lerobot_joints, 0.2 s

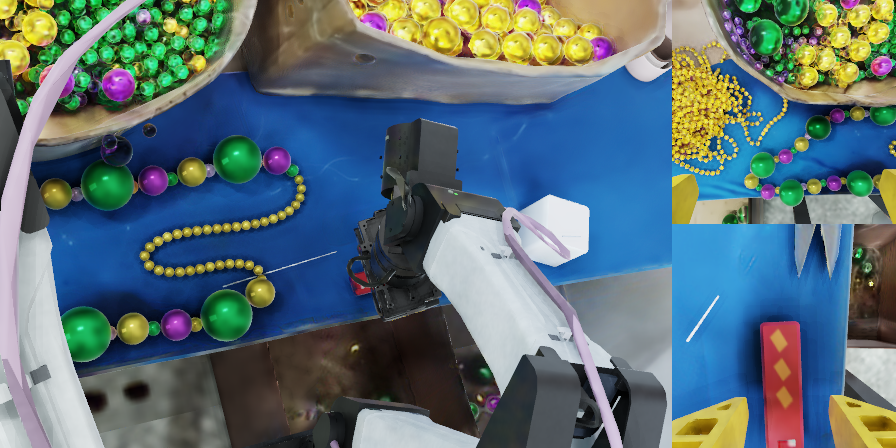R joints -19 74 33 -41 21 67, 172 -269 34, 1 -37 -93, -100 -5 1, 42. L joints 13 77 97 -84 6 11, 271 195 306, 45 0 -89, 1 -100 1, 94. Camera 24 202 865, 22 -44 -87, -25 -89 39
{"right_j1.pos": -18.9, "right_j2.pos": 74.3, "right_j3.pos": 32.7, "right_j4.pos": -40.9, "right_j5.pos": 20.6, "right_j6.pos": 67.0, "right_grip.pos": 44, "left_j1.pos": 12.7, "left_j2.pos": 76.8, "left_j3.pos": 96.9, "left_j4.pos": -84.1, "left_j5.pos": 6.0, "left_j6.pos": 10.6, "left_grip.pos": 100}

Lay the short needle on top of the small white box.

{"right_j1.pos": -18.8, "right_j2.pos": 74.0, "right_j3.pos": 33.7, "right_j4.pos": -42.1, "right_j5.pos": 20.6, "right_j6.pos": 67.0, "right_grip.pos": 44, "left_j1.pos": 12.7, "left_j2.pos": 76.8, "left_j3.pos": 96.9, "left_j4.pos": -84.1, "left_j5.pos": 6.0, "left_j6.pos": 10.6, "left_grip.pos": 100}
